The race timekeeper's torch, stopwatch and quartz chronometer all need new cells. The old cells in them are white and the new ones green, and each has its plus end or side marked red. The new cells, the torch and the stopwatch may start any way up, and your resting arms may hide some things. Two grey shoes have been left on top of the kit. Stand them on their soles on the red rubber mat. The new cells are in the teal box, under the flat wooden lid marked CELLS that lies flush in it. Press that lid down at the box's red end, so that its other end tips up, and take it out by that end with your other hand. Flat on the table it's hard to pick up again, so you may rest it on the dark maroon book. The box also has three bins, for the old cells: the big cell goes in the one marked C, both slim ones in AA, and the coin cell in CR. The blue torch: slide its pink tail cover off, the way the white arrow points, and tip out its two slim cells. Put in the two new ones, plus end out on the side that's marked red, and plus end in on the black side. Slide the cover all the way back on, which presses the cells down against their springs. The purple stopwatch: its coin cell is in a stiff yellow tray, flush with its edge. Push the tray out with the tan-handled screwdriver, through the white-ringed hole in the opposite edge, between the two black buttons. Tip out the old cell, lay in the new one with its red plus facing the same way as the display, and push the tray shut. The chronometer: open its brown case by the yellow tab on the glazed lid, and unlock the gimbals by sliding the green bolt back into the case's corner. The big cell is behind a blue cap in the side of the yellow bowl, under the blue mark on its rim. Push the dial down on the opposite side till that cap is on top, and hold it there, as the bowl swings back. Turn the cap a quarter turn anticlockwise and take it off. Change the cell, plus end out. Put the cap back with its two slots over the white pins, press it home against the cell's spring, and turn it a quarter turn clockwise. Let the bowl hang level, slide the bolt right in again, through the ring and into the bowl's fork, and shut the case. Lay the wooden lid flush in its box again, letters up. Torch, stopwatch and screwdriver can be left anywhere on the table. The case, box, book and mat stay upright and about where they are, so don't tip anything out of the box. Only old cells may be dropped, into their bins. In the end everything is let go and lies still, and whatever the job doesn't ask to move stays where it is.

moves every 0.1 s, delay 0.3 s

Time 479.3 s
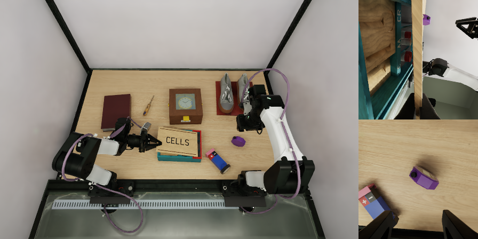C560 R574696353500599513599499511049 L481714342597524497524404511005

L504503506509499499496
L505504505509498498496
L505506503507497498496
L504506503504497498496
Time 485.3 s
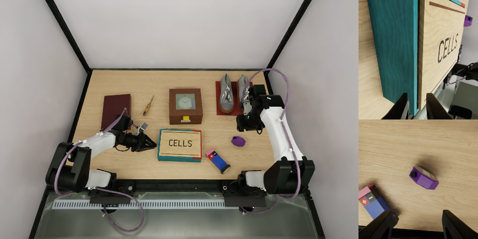C560 R574696353500599513599499511049 L472720342583556499556417502020

L501489504
L501489504
L501490504
L501494502
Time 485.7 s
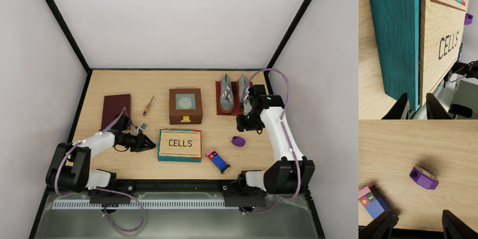C560 R574696353500599513599499511049 L472720341583556498556417502020

L500497500
hold
hold
hold
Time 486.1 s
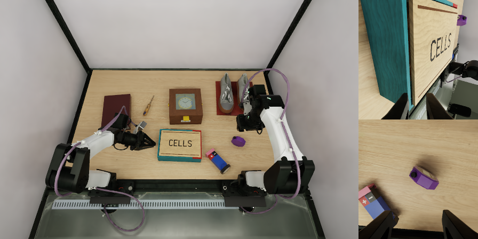C560 R574696353500599513599499511049 L472717342584554499554416501020

hold
R486503496
R471507492501501500500
R460510488501502500500
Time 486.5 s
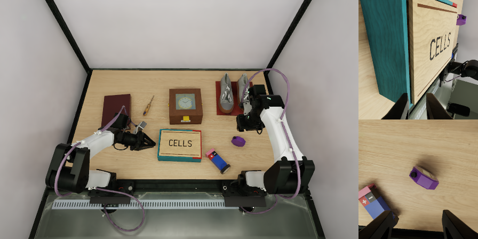C560 R574696353500599513599499511049 L472717342584554499554416501020

R468510490501504500500
R472510493502508499500
R470511494502509499500
R463513492502508498500
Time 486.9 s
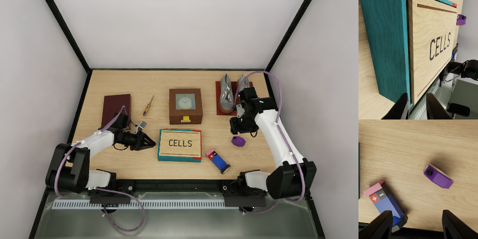C560 R563697349498599513599500516049 L472717342584554499554416501020

R470510494502507499500
R473510495503509499500
R471512496503510498500
R464515493502509498500
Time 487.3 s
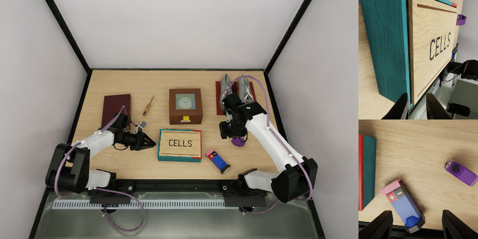C560 R552699346498599514599500515049 L472717342584554499554416501020

R470513495502508498500
R472515497501509498460
R470515496502510497460
R463516494502509497465
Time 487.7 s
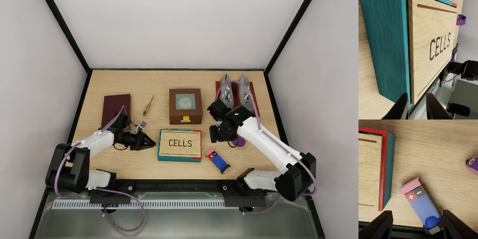C560 R541701342498599515599500512049 L472717342584554499554416501020

R469513496503507498490
R469510499504508499500
R466507500505509500500
R458509497505508499500
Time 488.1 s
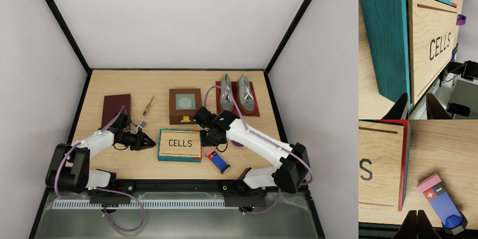C560 R531706338501599514600498509000 L472717342584554499554416501020

R463506499505506500500
R464505500505507501500
R468504502506507501500
R466504501505506500500
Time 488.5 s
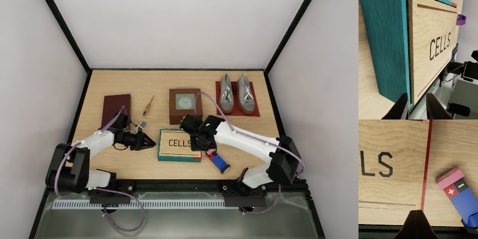C560 R520710335502599515600497506000 L472717342584554499554416501020

R468506499505505500500
R473505500505505500500
R481506503505505500500
R486507504504504500500
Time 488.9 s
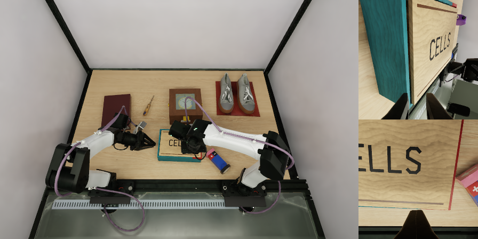C560 R512711334502599516600498503000 L472717342584554499554416501020

R490508505504503499500
R491509505504502499500
R492510504504502499500
R492511504504502499500
